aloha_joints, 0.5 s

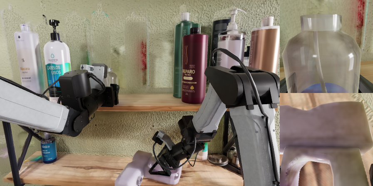R joints 7 111 54 -2 -45 -46, 386 -66 41, 29 74 -60, 92 -39 -3, 97. L joints -20 70 38 42 -5 1, 388 104 341, 95 -25 17, -25 -97 -1, 67. Camera -229 9 438, 98 -3 -19, -3 -100 -2
[-0.350, 1.223, 0.664, 0.734, -0.092, 0.022, 0.68, 0.115, 1.936, 0.949, -0.026, -0.784, -0.810, 0.99]

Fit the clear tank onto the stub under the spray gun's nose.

[-0.296, 1.045, 0.689, 0.559, 0.021, 0.001, 0.26, 0.084, 1.862, 0.861, 0.095, -0.909, -0.768, 1.00]
